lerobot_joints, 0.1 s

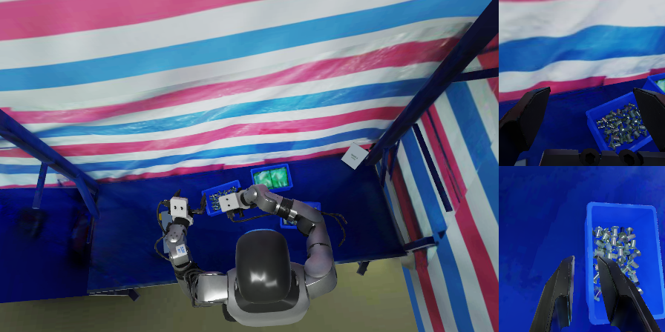R joints -69 -15 55 11 11 39 53, 261 97 87, -6 61 -79, 97 23 10, 21. L joints -11 24 36 -46 -20 71 -27, 298 212 177, 92 -24 -31, -23 -97 6, 82. Camera -11 32 1153, 37 -2 -93, -8 -100 -1
{"right_j1.pos": -68.8, "right_j2.pos": -15.0, "right_j3.pos": 54.6, "right_j4.pos": 11.0, "right_j5.pos": 11.1, "right_j6.pos": 38.9, "right_j7.pos": 52.7, "right_grip.pos": 26, "left_j1.pos": -11.3, "left_j2.pos": 24.4, "left_j3.pos": 35.6, "left_j4.pos": -46.1, "left_j5.pos": -20.5, "left_j6.pos": 70.8, "left_j7.pos": -27.1, "left_grip.pos": 100}

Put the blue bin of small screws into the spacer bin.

{"right_j1.pos": -70.7, "right_j2.pos": -14.0, "right_j3.pos": 54.6, "right_j4.pos": 12.9, "right_j5.pos": 10.7, "right_j6.pos": 38.1, "right_j7.pos": 53.1, "right_grip.pos": 24, "left_j1.pos": -11.3, "left_j2.pos": 24.4, "left_j3.pos": 35.6, "left_j4.pos": -46.1, "left_j5.pos": -20.5, "left_j6.pos": 70.8, "left_j7.pos": -27.1, "left_grip.pos": 100}
